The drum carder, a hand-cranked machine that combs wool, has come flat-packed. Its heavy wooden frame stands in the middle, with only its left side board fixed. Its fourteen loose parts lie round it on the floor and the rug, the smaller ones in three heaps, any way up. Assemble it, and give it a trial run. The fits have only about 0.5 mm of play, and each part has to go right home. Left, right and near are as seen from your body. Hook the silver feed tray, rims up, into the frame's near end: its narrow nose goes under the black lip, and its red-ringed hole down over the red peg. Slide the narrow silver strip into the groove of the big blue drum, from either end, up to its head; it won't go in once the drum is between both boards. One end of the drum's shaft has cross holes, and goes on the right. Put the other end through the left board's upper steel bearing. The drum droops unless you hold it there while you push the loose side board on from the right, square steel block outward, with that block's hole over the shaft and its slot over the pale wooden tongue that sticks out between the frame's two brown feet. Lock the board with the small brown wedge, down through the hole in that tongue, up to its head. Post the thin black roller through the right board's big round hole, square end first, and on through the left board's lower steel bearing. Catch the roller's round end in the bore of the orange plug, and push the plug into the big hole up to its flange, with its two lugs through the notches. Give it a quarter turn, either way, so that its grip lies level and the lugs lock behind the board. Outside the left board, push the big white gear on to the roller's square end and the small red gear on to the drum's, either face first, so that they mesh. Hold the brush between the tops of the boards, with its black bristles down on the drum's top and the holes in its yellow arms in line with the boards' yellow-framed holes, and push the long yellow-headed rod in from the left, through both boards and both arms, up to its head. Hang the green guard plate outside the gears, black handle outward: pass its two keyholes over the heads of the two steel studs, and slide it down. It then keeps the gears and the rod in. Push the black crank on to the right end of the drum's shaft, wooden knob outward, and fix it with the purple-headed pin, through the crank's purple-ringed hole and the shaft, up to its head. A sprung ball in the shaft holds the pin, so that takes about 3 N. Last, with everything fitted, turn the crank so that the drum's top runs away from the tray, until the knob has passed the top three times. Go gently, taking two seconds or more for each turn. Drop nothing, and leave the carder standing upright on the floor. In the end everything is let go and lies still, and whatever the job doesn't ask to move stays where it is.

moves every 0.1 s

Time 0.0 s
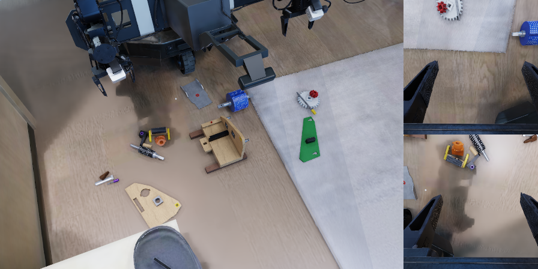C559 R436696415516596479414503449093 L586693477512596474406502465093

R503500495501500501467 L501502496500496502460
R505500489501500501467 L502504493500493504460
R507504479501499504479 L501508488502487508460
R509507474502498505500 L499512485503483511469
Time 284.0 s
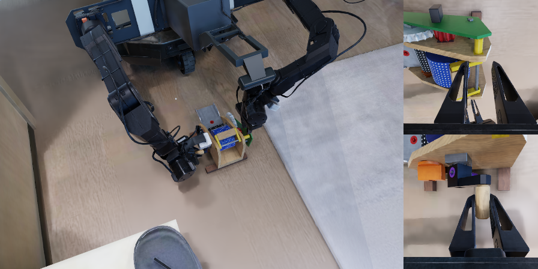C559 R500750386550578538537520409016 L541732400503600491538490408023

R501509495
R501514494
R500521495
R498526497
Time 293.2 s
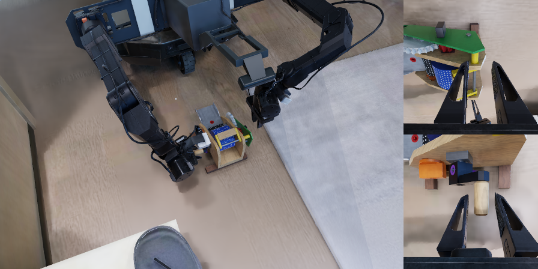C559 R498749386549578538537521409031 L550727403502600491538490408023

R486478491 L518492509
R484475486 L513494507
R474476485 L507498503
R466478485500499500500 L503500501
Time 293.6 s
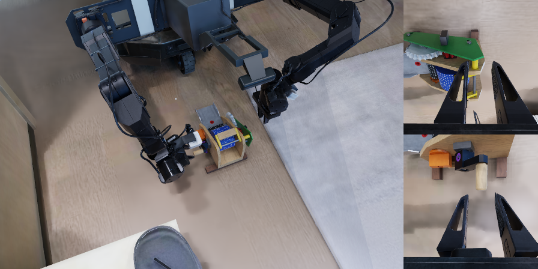C559 R491740381550577539538520410031 L554724405502600491538491408023

R465482486
R469484488
R477487492
R484490494500502501500
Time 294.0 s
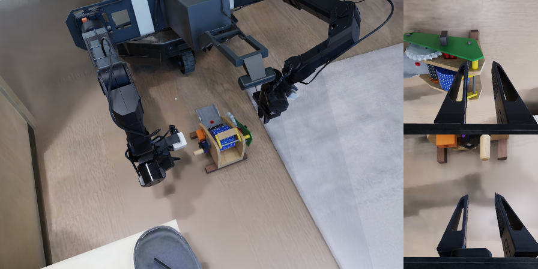C559 R480735377550578539538521410031 L554724405503600491538491408023

R493494497
R497497499
R499498501
R500498501
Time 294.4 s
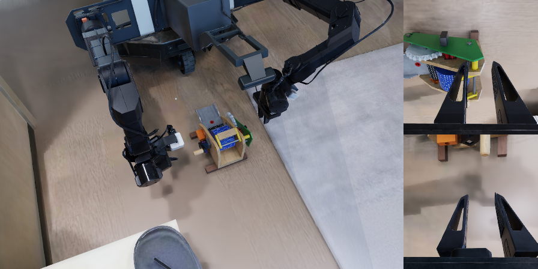C559 R479734377550578538537521409031 L554725405503600491538491408023

R500498500
hold
hold
hold
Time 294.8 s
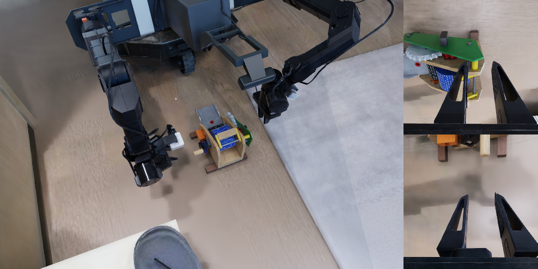C559 R479734377550578538537521409031 L555725405503600491538491408023

hold
hold
hold
hold
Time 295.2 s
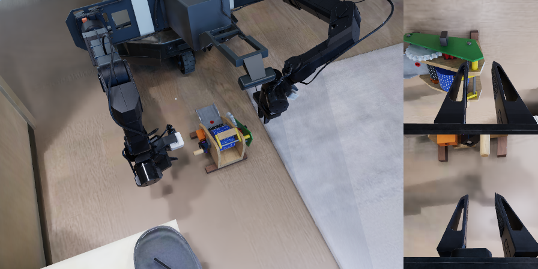C559 R479734377550578538537521409031 L555725405503600491538491408023

hold
hold
hold
hold
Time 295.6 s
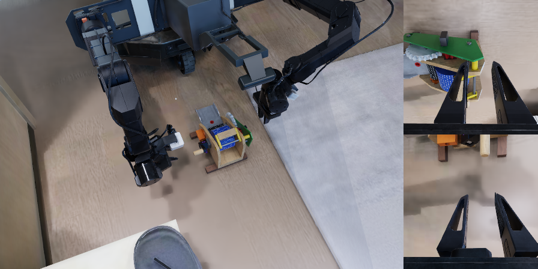C559 R479734377550578538537521409031 L555725405503600491538491408023

hold
hold
hold
